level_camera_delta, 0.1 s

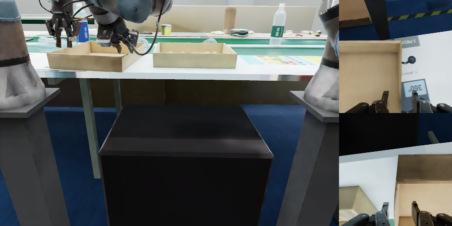R -155 146 873, 13 68 72, -98 0 18, 40. L -409 147 964, -3 97 -24, -98 1 18, 40. Camera 217, 0 41 91, 100 -1 0

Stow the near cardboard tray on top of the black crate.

R501521499500500500501 L500522498500500500501
